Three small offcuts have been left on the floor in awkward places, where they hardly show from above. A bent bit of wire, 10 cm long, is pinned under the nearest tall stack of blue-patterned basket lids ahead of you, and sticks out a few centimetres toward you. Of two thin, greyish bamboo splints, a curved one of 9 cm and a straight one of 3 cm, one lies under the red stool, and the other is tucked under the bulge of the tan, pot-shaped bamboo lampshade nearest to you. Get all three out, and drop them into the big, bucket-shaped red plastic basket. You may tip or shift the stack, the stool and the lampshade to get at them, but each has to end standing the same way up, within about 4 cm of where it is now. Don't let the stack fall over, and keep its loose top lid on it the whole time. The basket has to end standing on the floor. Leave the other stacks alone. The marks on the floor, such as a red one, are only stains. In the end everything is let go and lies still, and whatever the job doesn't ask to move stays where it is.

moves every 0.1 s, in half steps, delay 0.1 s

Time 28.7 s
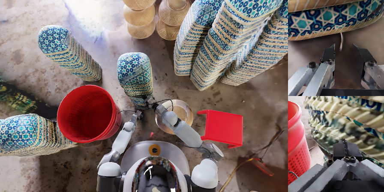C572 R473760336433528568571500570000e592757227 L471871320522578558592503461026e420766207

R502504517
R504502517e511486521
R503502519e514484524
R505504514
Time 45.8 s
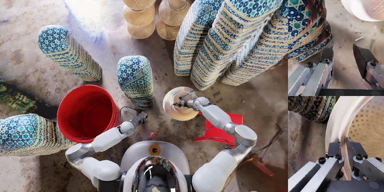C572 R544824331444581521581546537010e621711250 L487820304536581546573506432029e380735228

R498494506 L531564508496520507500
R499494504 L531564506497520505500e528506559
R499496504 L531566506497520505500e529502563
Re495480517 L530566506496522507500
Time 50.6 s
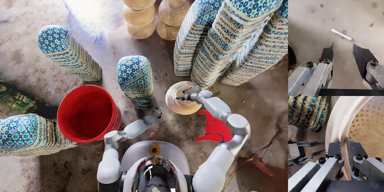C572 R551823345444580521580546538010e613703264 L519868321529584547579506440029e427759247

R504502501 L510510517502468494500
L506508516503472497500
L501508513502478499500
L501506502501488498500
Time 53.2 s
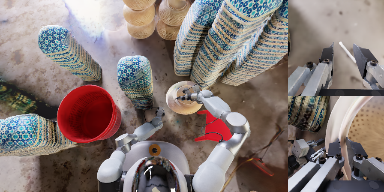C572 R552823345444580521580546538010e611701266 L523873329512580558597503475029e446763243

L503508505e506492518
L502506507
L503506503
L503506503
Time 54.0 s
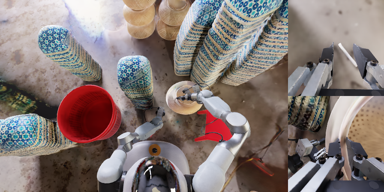C572 R552823345444580521580546538010e611701266 L524876330513580559597503475029e449762245

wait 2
L500502500
L500504500
L500506500501500498479
L499508498501500498479
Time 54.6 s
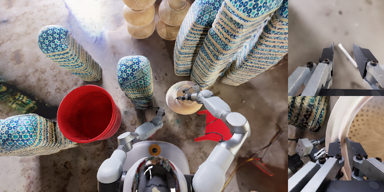C572 R552823345444580521580546538010e611701266 L525876331513580559597503475026e449762245

L497506497500500500476
L497504497499500502487
L499502498499500502495
L499502498500500500494
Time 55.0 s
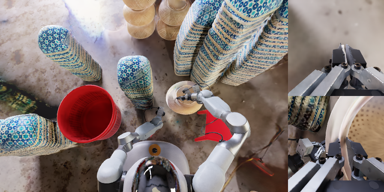C572 R552823345444580521580546538010e611701266 L524876331513580559597503475006e449762245

L499502498500500500494
L497494495
L496486493
L496460483
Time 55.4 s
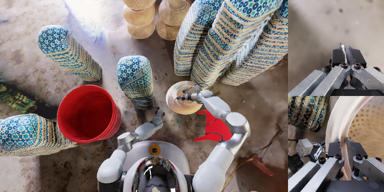C572 R552823345444580521580546538010e611701266 L523876330513580559597503475006e447763244

L501434473
L497408462e412496488
L493390455e405492484
L503424472
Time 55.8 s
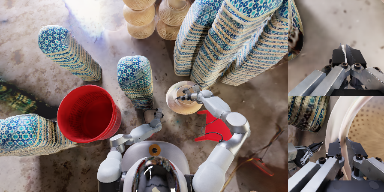C572 R552823345444580521580546538010e611701266 L518864323511581558597505476006e435763242

L519466490502502494494
L512490503
L503496505
L503496505
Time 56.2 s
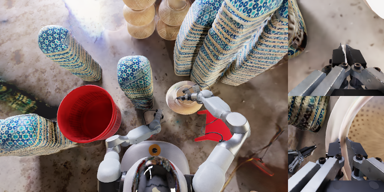C572 R552823345444580521580546538010e611701266 L519858320513580559597503475006e428762240

L503496503
L501496502
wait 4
R490500483 L486476490502496501495
R481500468 L470452480504494499495
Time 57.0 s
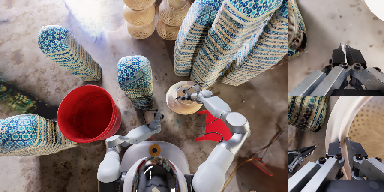C572 R552823345444580521581546538010e612701266 L519856321512580559597503476006e428762240

R474500456 L471442470503494497495
R479500470 L486462476
R481500470 L489458479503496497495
R479500468 L474450473504494499495
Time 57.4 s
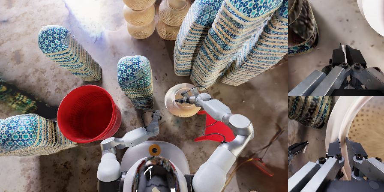C572 R548823339444580521581546538010e615699263 L513847317510578562598503480005e420761236

R474500458 L469442469504494499495
R479498470 L487460480
R481498470 L487460480502496499495
R480500466 L472450474504494499495
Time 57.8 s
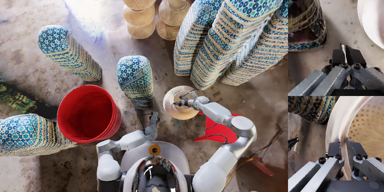C572 R544823332445580522581546538010e617698260 L507836313507576564599503485005e412760231

R474500456 L469442469505494497495e467494460
R479500468 L482460481e481498468
R481500468 L482462481502494499495
R480502464 L468450481504492499495
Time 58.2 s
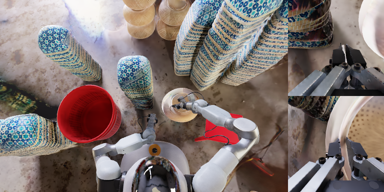C572 R540823326445580522581545538010e619698258 L501827309504574567599503490005e407759226

R475502454 L465442476504492499495
R479502468 L479462486
R482504466 L480462489502496499495
R481502462e511510480 L464452489504492499495
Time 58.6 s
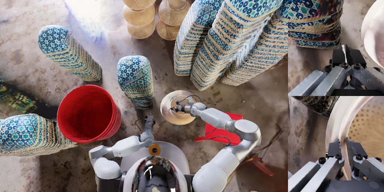C572 R537823321444580522581546538010e621698256 L496819306502573569600503494005e403757222

R473504452e514512479 L458444487506490500495e477492463
R479502468 L478464490504494499495e490500466
R479500470 L475466493502494499495
R480500466 L457454497504490499495
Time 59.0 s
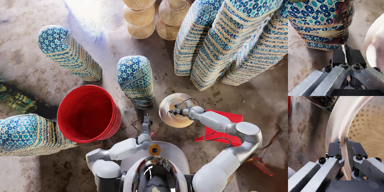C572 R533824314444580522581546537010e622699254 L489810305498570571600503500005e399756217

R473502452 L452446496506488500495
R480502466 L474466495502494499495e496500466
R482502466 L474466497502494499495e500502461
R481502462 L459456498504488499495
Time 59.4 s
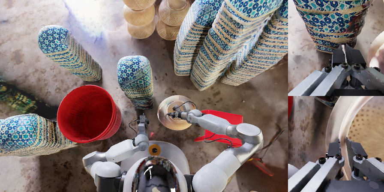C572 R529824308444580522581546538010e623700252 L481801305493568573600502507005e396754213

R476502450 L451446500506488502495
R482502464 L471466499504494501495
R486506474e505514489 L469468498504492499495e504504462
R488510476e503516488 L457458499504488501495e507504450
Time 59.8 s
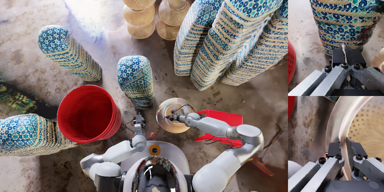C572 R526824302444580522581546538010e624700251 L473793305487565575599503515005e394753209

R483510469 L454454501504488499495
R489514480 L453452504504490499495
R494520490 L447454505504488501495e504500462
R499520496 L457460505504490501495e516508455
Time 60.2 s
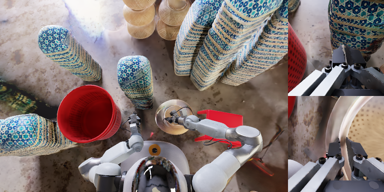C572 R524826299444580522580546538010e624703250 L463783307481563575597502523005e394752203

R501512496500500500534 L458466504502490499495
R501504496500498500534 L448460509504488499495
R500504494498498499528 L459468506504492501495e510504476
R500504494498500499510 L461472508502492501495e518508472
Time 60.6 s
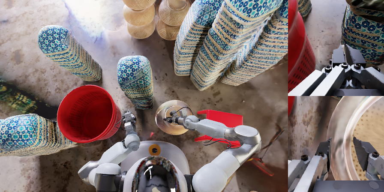C572 R524828299444580522580546538037e623704251 L454775309475561575595502531005e395752198

R501502496 L450470510502488501495
R501502496 L463476509504490501495
R515478489 L476484506502494501495
R531452485 L469484508500494500495e511506488
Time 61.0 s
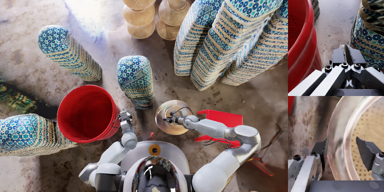C572 R525826298444580521580546537042e625702249 L445770311469560574593501537005e397753195

R536436489 L462476511502492501495e513508489
R521454491 L476486506
R522460485502500501500e527482453 L472488505502494501495
R533454477502502499500e533478436 L461484506501492502495
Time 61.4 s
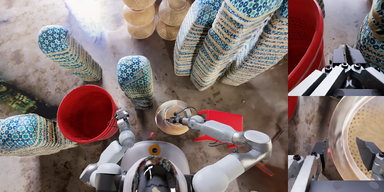C572 R531817296444580522581546538042e630696242 L440767313466559573591501541005e398754194

R532456479 L461484506499494502495
R535474470505508495500 L455488507500494500495
R545488460511514490500 L443488506502490501495e491490487
R546498442509516490500 L439490503502490501495e491490485
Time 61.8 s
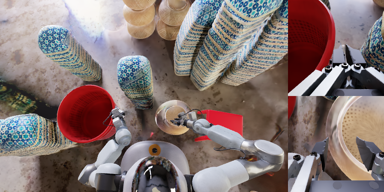C572 R539811292449581528584541535042e635692230 L431764314462558572589501546005e396752193

R543502439507516489495 L440500499498492499495
R545504439507516489495 L437506496498492501495
R545504439509516490500 L437508496498492501495
R547506440509516490500 L438516492498492499495
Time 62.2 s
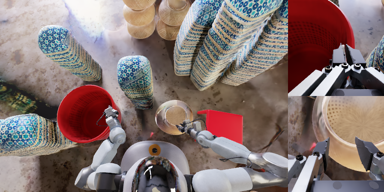C572 R550811283460582540591531527039e639689216 L418763315458559569586501551005e393749189

R545506439508516492500 L435520487498494499495e465458468
R547506440507516489500 L436530483494496498495e464450464
R549508438507518489500 L434530483494494498495
R546506442509518490495 L435534481496494499495
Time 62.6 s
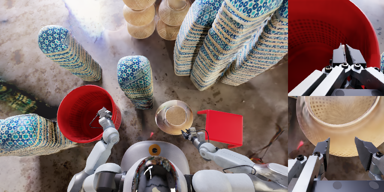C572 R562811271474581553597520517038e640685205 L404768312456561566583500555005e387740181

R549510438507516489495 L435534481496496499495
R547508440507516489495 L433536481494496500495
R550510441507518487500 L433534481494494500495e484464473
R549512440507516489500 L435534481494494498495e486466474
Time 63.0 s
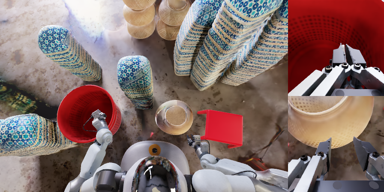C572 R572812263487578561599512507033e640684202 L393774309455563563582501557005e385735175

R548514442506514491500 L435534481496496499495
R553518446507514489500 L458522487496496499540
R552522450506514491500 L484510492498498501540
R551528453506512493495 L498500499500500500532
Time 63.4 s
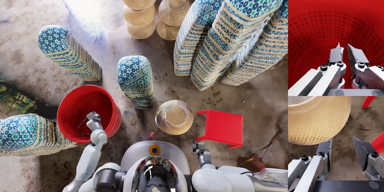C572 R583814253499574567600505496032e640686204 L383779307454565561580502560020e384730171

R552530458506510491495 L501502498500500500514
R553534462506508493500e497532487
R552536466505506495500e499522446 L501504498e493492502
R562536475508508494500 L478484505e484482504
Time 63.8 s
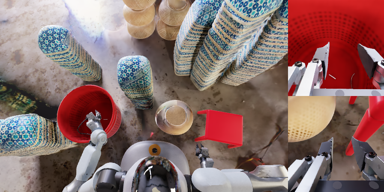C572 R591819247507570571599502489028e639693206 L383778307454564561580501560043e383730171

R569540474508508494500e493518409 L456464511
R564536475506506493500e492514417 L455462513
R574542476506506493500e488514412 L457464514
R581548475506506493500e484518409 L451460514e473466509
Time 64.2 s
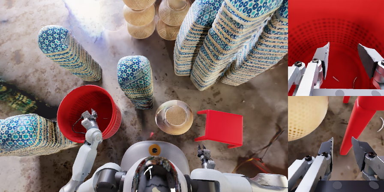C572 R598825245509567574599501486028e638697194 L376772309454565560580501559043e380726172

R572540477503506495500e486514428 L455462513e471460509
R566536478503506495500 L456464511
R552536489505504497500 L451462514
R542532488 L455464513e477464509
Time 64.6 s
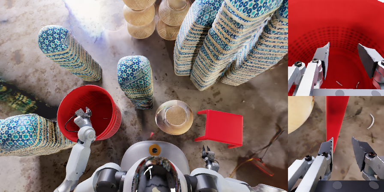C572 R609832242512564575599500484028e635700182 L368765311454565561580502559043e377721173

R546534489503504497500 L478484507e476458506
R552542489507504498500e470534439 L494498500
R563548481505504497500e463542435
R569548481503506497500
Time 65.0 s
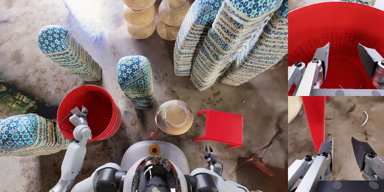C572 R617840240514561578598501482028e630706172 L363762312453565561580502560043e374716174

R568548485505506495500 Le486472505
R563548489507504496500e454556455 Le484468504
R565548488505504497500
R569546487505506497500
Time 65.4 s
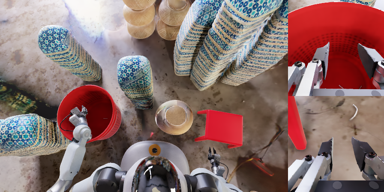C572 R628849238516558580598501480028e622717163 L363762312453565561580502560043e372713174

R563542498505504495500e448562476
R556542500505504495500e443566479
R555536512505506497500 Le488478505
R550534523502506499500 Le490478506
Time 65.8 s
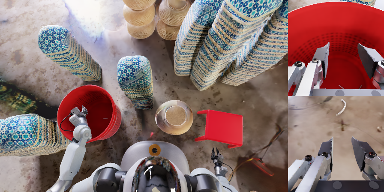C572 R638858238518555582598500478028e613729160 L363762312454565561580502560043e372712174

R541528540
R534524546e469548517
R527520556e469544517
R530514561
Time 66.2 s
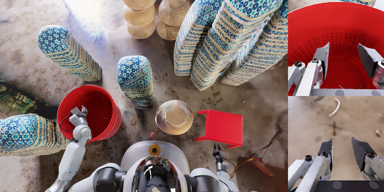C572 R646864247520554582597500476028e608739166 L363762312453565561580502560043e371710174

R523512564
R515512555
R508512541
R503508521e483520508 Le495488503
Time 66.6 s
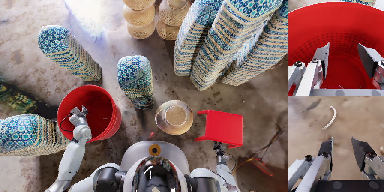C572 R649866258521554582597500476028e606744171 L363762312453565561580502560043e371710175

R502506517e482518506 Le495488503
R508506517
R509504521
R506504518
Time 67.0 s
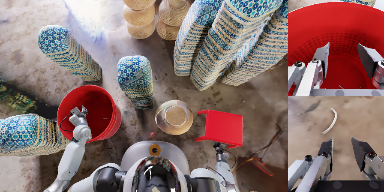C572 R650867262520554582597500476028e604747173 L363762312453564561580502560043e371708175

R503506513
R501506513
R500506515e487514509
R500506515e485514509
